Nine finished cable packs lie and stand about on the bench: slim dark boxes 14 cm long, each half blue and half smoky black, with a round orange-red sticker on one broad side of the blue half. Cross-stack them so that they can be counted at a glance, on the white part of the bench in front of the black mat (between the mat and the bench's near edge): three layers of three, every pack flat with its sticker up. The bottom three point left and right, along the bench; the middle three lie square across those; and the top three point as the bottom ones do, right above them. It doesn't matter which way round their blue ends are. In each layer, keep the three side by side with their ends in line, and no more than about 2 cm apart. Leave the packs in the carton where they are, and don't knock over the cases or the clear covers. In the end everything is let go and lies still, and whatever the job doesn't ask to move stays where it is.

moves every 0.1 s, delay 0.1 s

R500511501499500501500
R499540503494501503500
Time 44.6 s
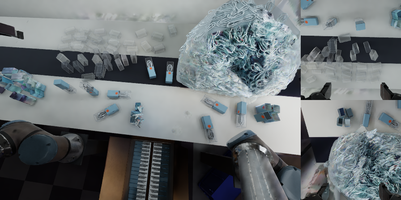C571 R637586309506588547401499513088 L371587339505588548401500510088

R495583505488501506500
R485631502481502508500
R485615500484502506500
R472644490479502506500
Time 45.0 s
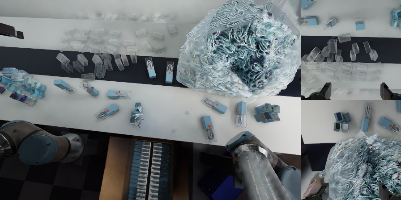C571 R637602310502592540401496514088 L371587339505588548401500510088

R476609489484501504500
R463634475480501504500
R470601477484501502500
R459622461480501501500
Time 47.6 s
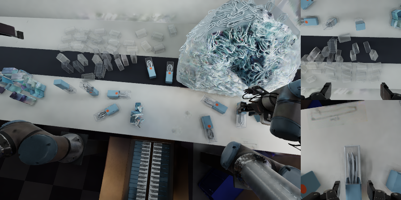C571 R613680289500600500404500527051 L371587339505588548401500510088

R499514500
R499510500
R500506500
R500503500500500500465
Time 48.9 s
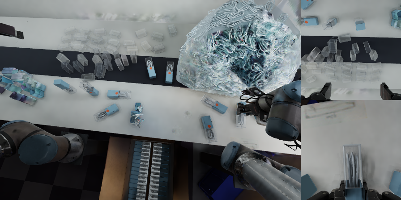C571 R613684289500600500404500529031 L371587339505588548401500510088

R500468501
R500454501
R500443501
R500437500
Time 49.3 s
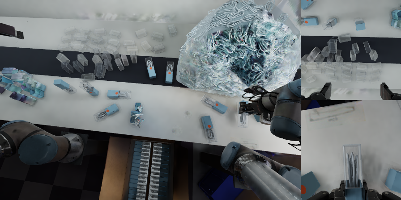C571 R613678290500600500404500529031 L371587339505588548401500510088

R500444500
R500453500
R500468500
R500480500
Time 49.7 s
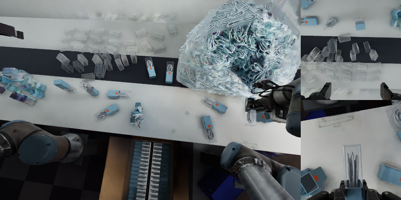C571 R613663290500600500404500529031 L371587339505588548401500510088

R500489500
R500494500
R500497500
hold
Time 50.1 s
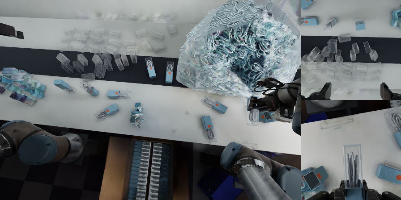C571 R613661289500600500404500529031 L371587339505588548401500510088

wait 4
R496500502500497501490
R485499508498489504490
R466497515495477508490
R443497522492464513490
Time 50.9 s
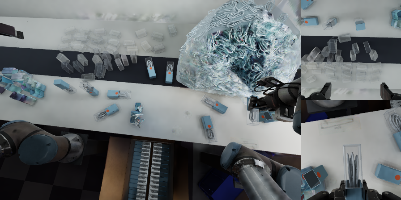C571 R612660290499600499403499526031 L371587339505588548401500510088

R418497527488450518490
R394498528485439523490
R372502523482431527490
R395503516485445522490
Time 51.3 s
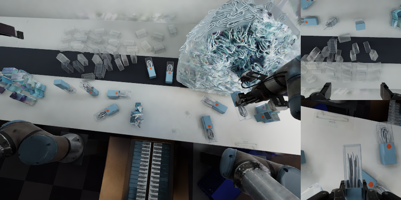C571 R595659296488599488401487489031 L371587339505588548401500510088

R383508506484442524490
R373513495482440525490
R397512492485453520490
R385517481483449522490
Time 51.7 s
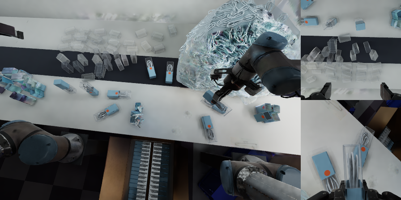C571 R566660299480592466423464447031 L371587339505588548401500510088

R380522469482449522490
R405518472485460518490
R401522463484460518490
R407524458484463517490
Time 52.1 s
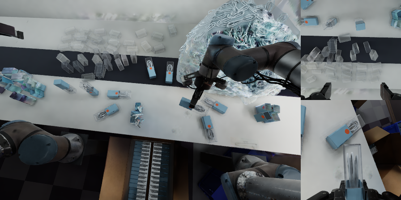C571 R540664294483583446457445429031 L371587339505588548401500510088

R415524456485466515490
R431521461487473512490
R454515472491482508490
R473509482494489505490
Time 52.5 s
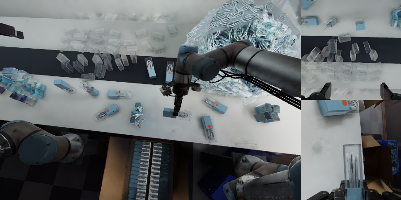C571 R520670285490574433485432428031 L371587339505588548401500510088

R486505490497495503490
R493503495498497501490
R497502497
R498501498
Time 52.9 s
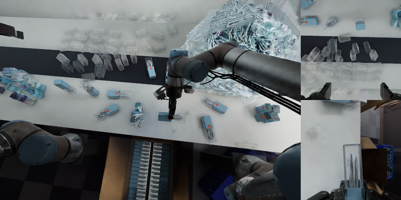C571 R515671282492571430492429430031 L371587339505588548401500510088

hold
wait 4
R501506501
R501512501
R501516501
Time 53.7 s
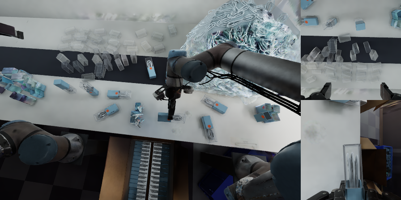C571 R514672281493570429492429430031 L371587339505588548401500510088

R501520500
R501522500
R501523500
R501524500
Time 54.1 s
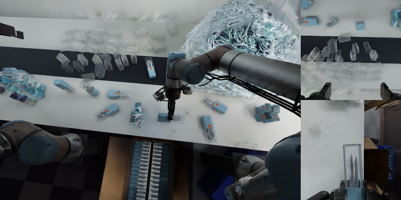C571 R514676281493570429492429430031 L371587339505588548401500510088

R501520500
R501517500
R501514500
R501510500
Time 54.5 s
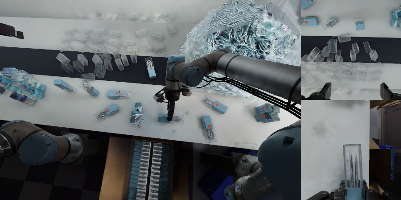C571 R514681281493570429492429430031 L371587339505588548401500510088

R501507500
R501504501500501500514
R501502502500501500509
R502501507500501500509
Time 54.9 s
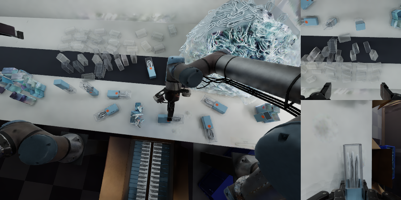C571 R514683281492570429492429430031 L371587339505588548401500510088

R502501513500500500509
R503501518500500500508
R503499522
R503499521
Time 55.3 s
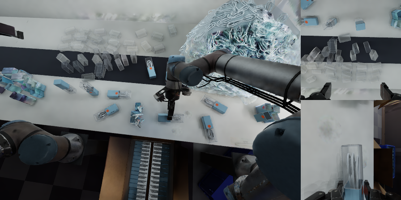C571 R515683284492570429492429430039 L371587339505588548401500510088

R502491516
R501483511
R501466506
R500451503
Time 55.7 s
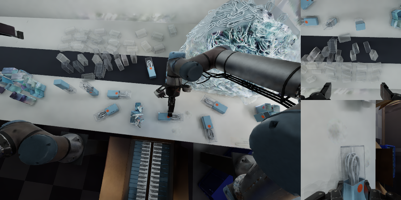C571 R515681288492570429492429430040 L371587339505588548401500510088

R497436507504496501500
R495427511506492502500
R490421518510486503523
R486418522513481504523
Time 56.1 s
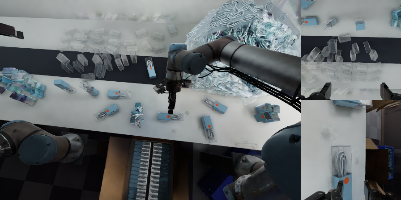C571 R515669289493572430494430429040 L371587339505588548401500510087

R481416527516477505523
R484435522513481504523
R482434524514479505513
R479433526515478505500
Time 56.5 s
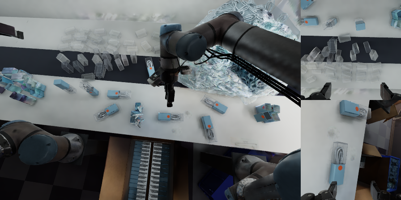C571 R511651295501579438509439422063 L371587339505588548401500510087

R475427529516476505500
R473426530516476505500
R472429528516476504500
R476442523513480503500
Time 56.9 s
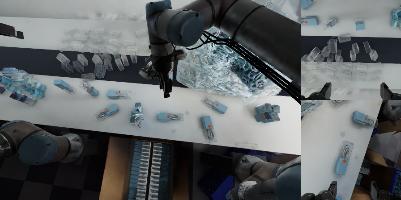C571 R506635302508586450526449418063 L371587339505588548401500510087

R480453518510484502500
R487468511507490501500
R492480506504494501500
R496488503502497500500
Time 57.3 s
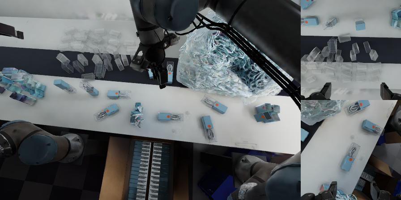C571 R500623307513590459538458418063 L371587339505588548401500510087

R498494501
R499496500
R500497500
R500498499
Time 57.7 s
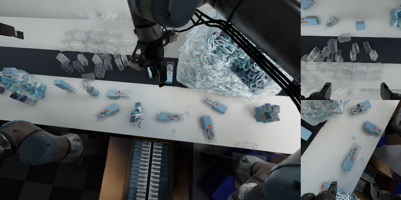C571 R500621308514591461540459418063 L371587339505588548401500510087

hold
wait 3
R498502502501499501500
R493507506503495501500
R484515513507489502500
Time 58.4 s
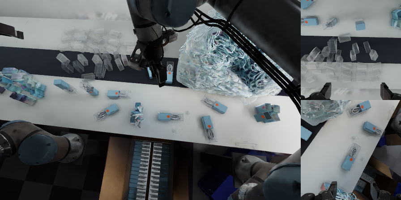C571 R499621308514591461541459418063 L371587339505588548401500510087

R473525521511483502500
R459534529516476502500
R445541536521469502500
R430546540525464502500
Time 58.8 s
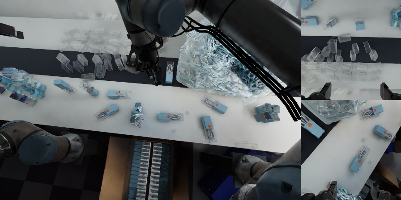C571 R494626312517594471551466421063 L371587339505588548401500510087

R416548541528459502500
R403548539531456501500
R392546534534454501500
R383541526536454500500
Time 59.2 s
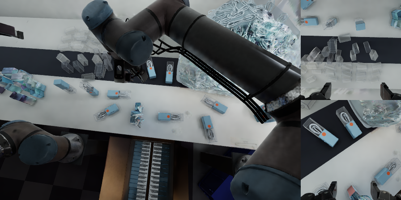C571 R475637322520598499576484437063 L371587339505588548401500510087

R377536515537454499500
R376529502538456499500
R378523488538459498500
R383517475538463498500
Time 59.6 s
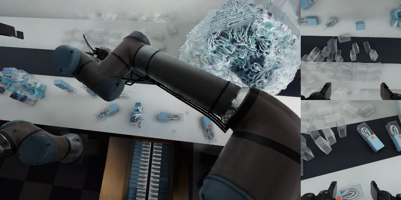C571 R446647327513593535595499468063 L371587339505588548401500510087

R392512464536467498500
R404508455534471498500
R418505450531476499500
R432503448528480499500
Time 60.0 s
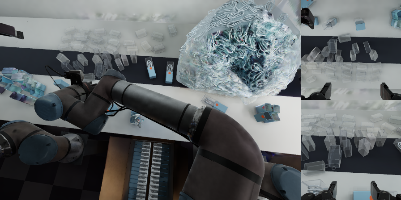C571 R420650320500577564600502497063 L371587339505588548401500510087

R446502451524484499500
R459502457519488500500
R472502467514492500500
R483502478509495500500
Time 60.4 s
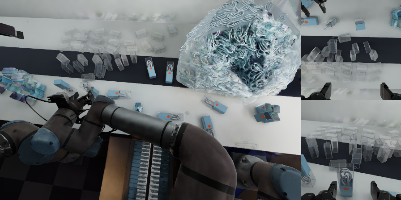C571 R405650308490562578599501512063 L371587339505588548401500510087

R491501488505497500500
R495501494
R498501497
R499501499
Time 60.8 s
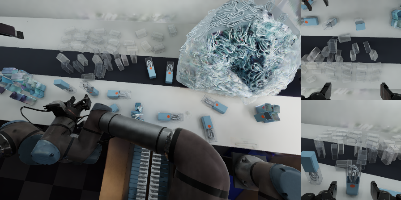C571 R402650304487557581599500516063 L371587339505588548401500510087

hold
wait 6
R500504505500502500500
R499507510
R498510515500504500500
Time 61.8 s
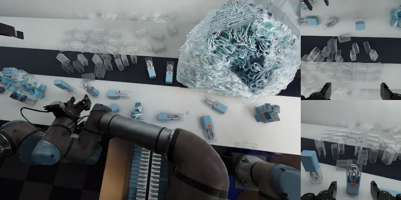C571 R402651304487557581599500516063 L371587339505588548401500510087

R498511519500505500500
R498512520500505500500
R498510517500504500500
R498510517500504500500
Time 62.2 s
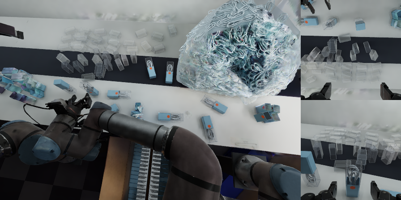C571 R401654308490557581599500512063 L371587339505588548401500510087

R498510518500504500500
R498511519500505500500
R498512521500505500500
R497513521500505500500
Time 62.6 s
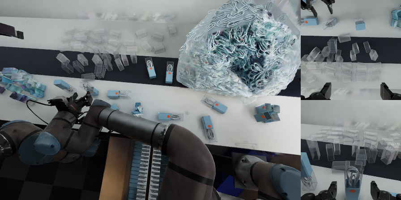C571 R401656312493557582600500509063 L371587339505588548401500510087

R498510517500504500500
R498511517
R499511518
R499512519
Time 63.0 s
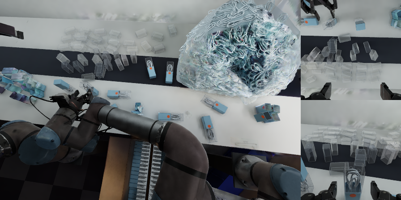C571 R400659316496557582600500506063 L371587339505588548401500510087

R500513520
R499513521
R499512519
R499511517
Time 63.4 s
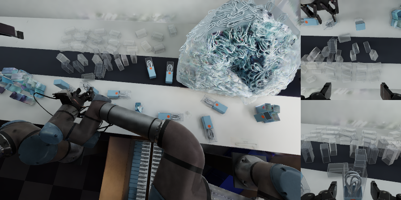C571 R400662321496557582600500505063 L371587339505588548401500510087

R499509514
R499506510
R500503507
R500501504500500500466
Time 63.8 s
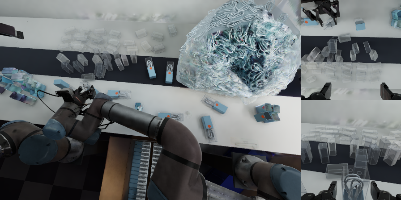C571 R400665324496557582600500505063 L371587339505588548401500510087

R500500503500500500465
R500499502500500500465
R500499501
R500498501500500500476
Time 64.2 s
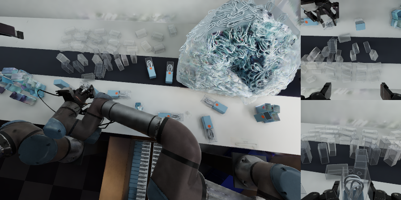C571 R400665325496557582600500505042 L371587339505588548401500510087

R500498500500500500486
R500498500500500500486
R500498500500500500486
R500492500
R500485500
R500468500
R500451500
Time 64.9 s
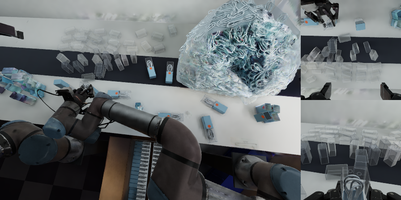C571 R400664325496558582600499505042 L371587339505588548401500510087

R506444507498501502490
R512441514496502504490
R526442526493505507490
R538443537489508509490
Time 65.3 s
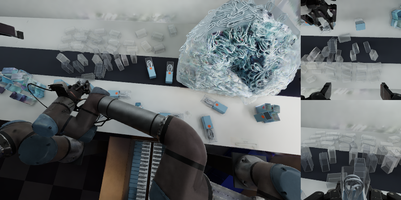C571 R401650327496559581600501504042 L371587339505588548401500510087

R545449539488509510490
R548453539487510510490
R542462532489508509490
R534470524491507507490
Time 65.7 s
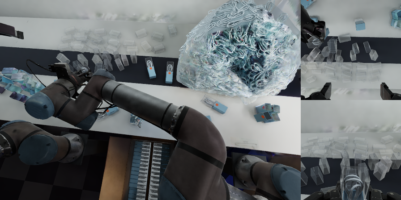C571 R410639335497566575600508497042 L371587339505588548401500510087

R523480516494505505490
R514488509497503503490
R508493505
R504497502
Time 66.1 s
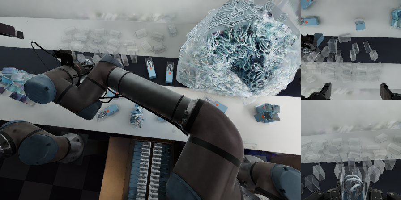C571 R417634340497570572599513492042 L371587339505588548401500510087

R502498500
hold
hold
hold
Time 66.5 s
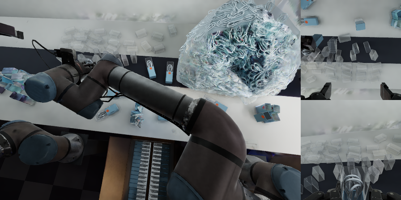C571 R418633340497570571599513491042 L371587339505588548401500510087

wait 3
R502501501499500500490
R508505505498502501490
R517510511495504503490
R529516518492506506490
R542523524489509509490
R555528528486512511490
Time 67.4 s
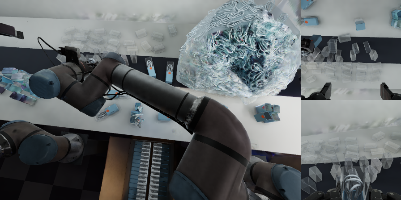C571 R421635342497572569598515488042 L371587339505588548401500510087

R569534529484515514490
R581539528481518516490
R593543523479520519490
R603545516477523521490
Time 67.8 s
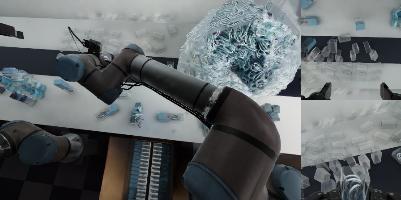C571 R436643349496580559594523474042 L371587339505588548401500510087

R611547507475526522490
R616547495474528524490
R619547483473530525490
R619545470473532526490
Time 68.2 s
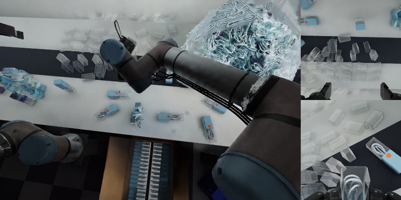C571 R462654352491590543581532451042 L371587339505588548401500510087

R590533472479525520490
R587531463479526520490
R584529453479527521490
R586530442477529523490
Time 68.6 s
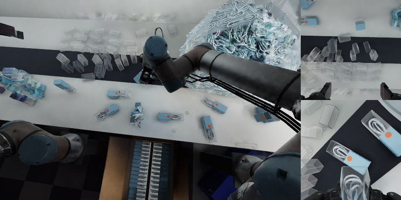C571 R487663345482594528560533427042 L371587339505588548401500510087

R585529431475531525490
R580526424475532526490
R571523420476532526490
R561519419477531525490
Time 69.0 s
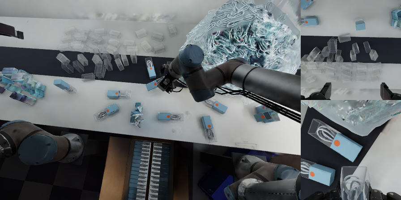C571 R508670330469594515533526409042 L371587339505588548401500510087

R550515421479529523490
R540512426481526521490
R531509433483523519490
R523506442485519516490
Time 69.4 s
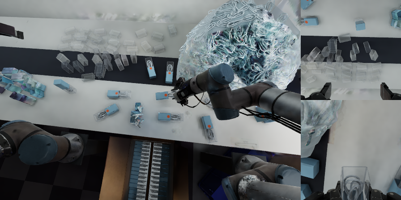C571 R521674311454588509506513401042 L371587339505588548401500510087

R517504454488515513490
R511503467492511509490
R506502479495507506490
R503501488497504503490
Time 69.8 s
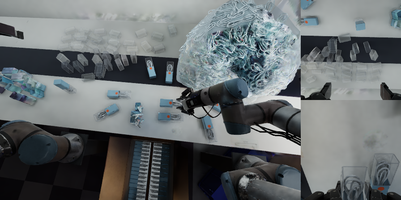C571 R526675300445583507491502400042 L371587339505588548401500510087

R502500494498502502490
R501500497
hold
hold
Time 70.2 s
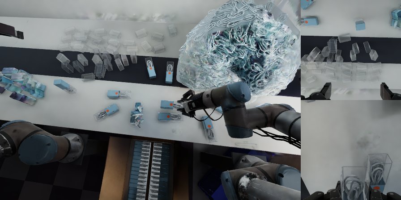C571 R526675297443582506489500401042 L371587339505588548401500510087

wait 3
R500506500
R500512500
R500516500
R500520499
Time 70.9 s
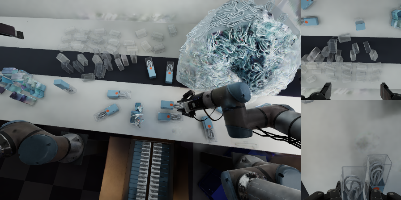C571 R527676297443582506489500401042 L371587339505588548401500510087

R499522498
R499523497
R499524497
R499520497
